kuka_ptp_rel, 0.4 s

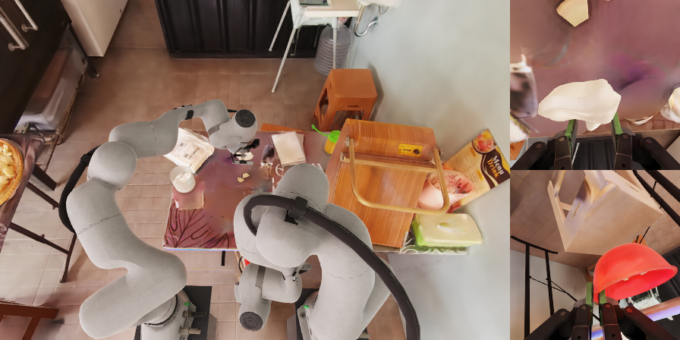R joints 45 27 25 -162 -101 128 32, 162 -75 -46, 61 -17 -77, 54 80 25, 5. L joints -146 -66 113 -103 90 121 111, 660 43 67, 32 6 -95, -5 100 4, 41. Camera -106 -15 1124, 52 0 -85, 2 -100 1

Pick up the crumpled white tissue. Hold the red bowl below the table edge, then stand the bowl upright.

R: GRIP(0.0)
L: PTP_REL {A1 -0.33, A2 -1.72, A3 1.29, A4 0.08, A5 2.34, A6 1.02, A7 -0.94}
L: GRIP(0.4)
